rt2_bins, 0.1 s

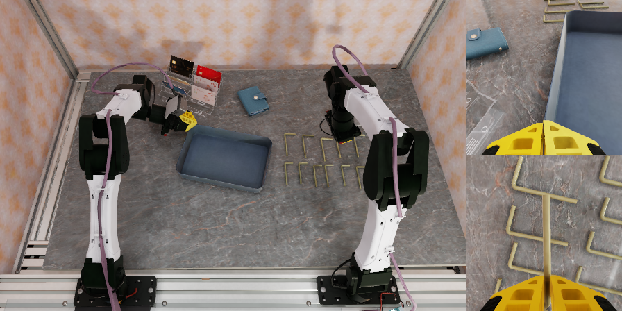R 408 -309 94, 10 -25 -96, -97 -24 -4, 4. L 487 132 55, -1 -92 -38, -100 3 -3, 0. Camera -149 9 952, 50 0 -87, -1 -100 0

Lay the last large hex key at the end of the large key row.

0 132 108 126 128 125 109 255 128 128 128 128 128 128 255
